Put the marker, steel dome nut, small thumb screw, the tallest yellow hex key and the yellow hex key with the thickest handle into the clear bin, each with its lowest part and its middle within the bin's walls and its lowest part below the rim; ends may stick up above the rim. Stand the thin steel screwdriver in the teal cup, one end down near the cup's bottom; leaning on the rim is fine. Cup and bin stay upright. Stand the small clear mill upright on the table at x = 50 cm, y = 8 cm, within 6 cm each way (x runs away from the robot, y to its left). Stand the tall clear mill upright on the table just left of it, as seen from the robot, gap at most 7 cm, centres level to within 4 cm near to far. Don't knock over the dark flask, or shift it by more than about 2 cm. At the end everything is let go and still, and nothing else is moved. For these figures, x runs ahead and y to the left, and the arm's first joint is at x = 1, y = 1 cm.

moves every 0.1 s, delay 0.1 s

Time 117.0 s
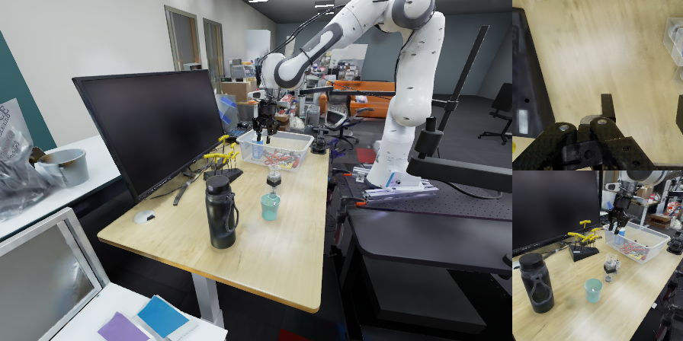C529 R504582470485597480581500442043e618469459

R429470513478491512500
R431482511478491511500
R437491508480492510500
R436499507479492511500
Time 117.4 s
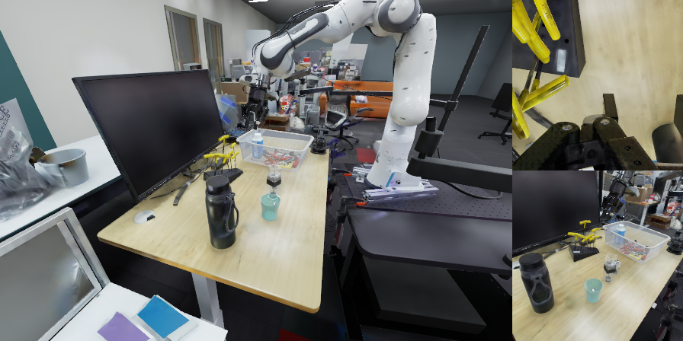C529 R489572475477590463584500446043e612473465

R435502506478492512500
R443503504480493511500
R442508504480494511500
R442511503479494512500
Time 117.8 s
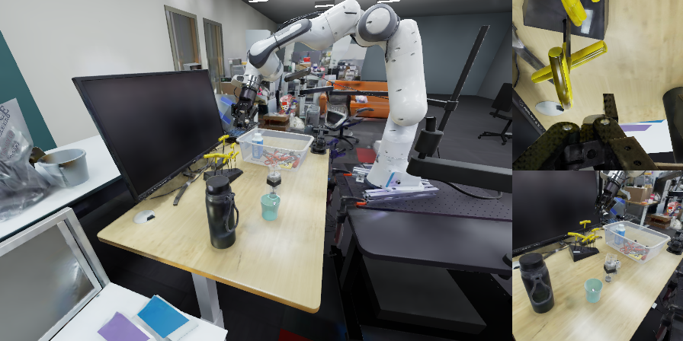C529 R477572478471581448587499450043e602480473

R448510501482494511500
R456517497486495509500
R464520493489496507500
R470520489491497506500
